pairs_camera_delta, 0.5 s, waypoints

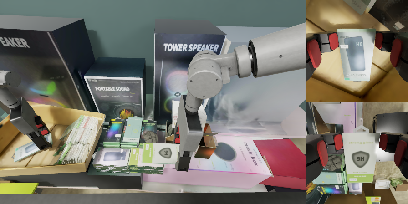R 121 238 625, -1 74 67, -6 67 -74, 82. L -663 236 828, -2 74 67, 53 58 -62, 80. Base. Camera 803, 2 -74 -67

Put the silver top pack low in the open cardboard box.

R: position x=+0 y=+0 z=+0 rotation rx=+0.0 ry=+0.0 rz=+0.7 grip=-12 | L: position x=-1 y=+13 z=+12 rotation rx=-0.6 ry=-0.2 rz=-0.2 grip=-13 | base forward=+0 left=+0 turn_left=+0.0
